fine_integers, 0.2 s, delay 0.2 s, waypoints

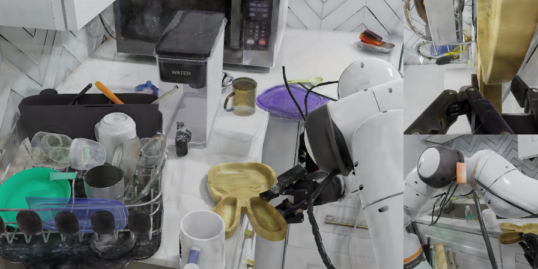R 487 -205 10, 25 97 -1, -5 0 -100, 45. Camera -69 412 689, 66 -53 -53, -63 -78 0
48701,-20525,1003,-15688,2335,-1572,4481

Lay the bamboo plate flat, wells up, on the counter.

47056,-21768,3003,-15614,2279,-1709,4375
